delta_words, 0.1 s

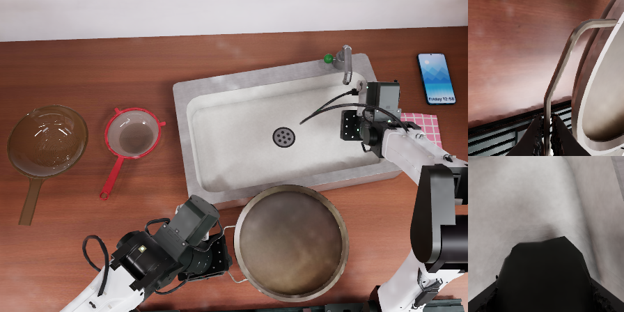R 292 860 439, 3 83 55, 100 -2 -2, 47. L -21 788 99, 52 85 3, 84 -52 14, 4. Camera 909, -1 93 38, 100 1 0

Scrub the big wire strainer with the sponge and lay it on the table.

R right 3 down 16 near 8 tipnear 1 tipright 1 close 42 L right 3 down 28 near 5 tipright 1 close 4
